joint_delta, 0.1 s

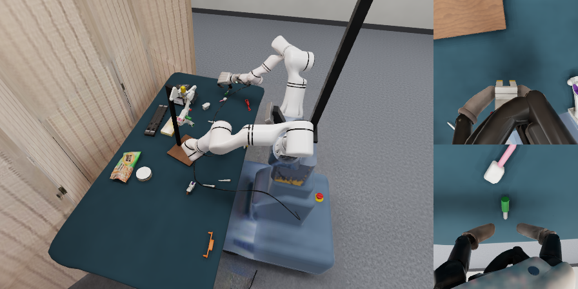R joints 18 -77 33 -87 -24 53 -88, 391 -527 64, -6 -43 -90, 99 -15 0, 29, tips 14 94 121, 4 122 151, -8 77 94, -25 82 78, -43 76 77. L joints -83 -95 16 -46 131 70 -4, 332 -15 78, -2 1 -100, -47 -88 0, 23, tips 18 95 116, 44 116 141, 34 76 79, 51 74 70, 61 81 51. Camera 133 785 1053, 15 -63 -76, -97 -24 0

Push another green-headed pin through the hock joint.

R500472495537474487516501t500500500i500499500l500500500 L500500500500500500500477t500500500i500500500m500500500
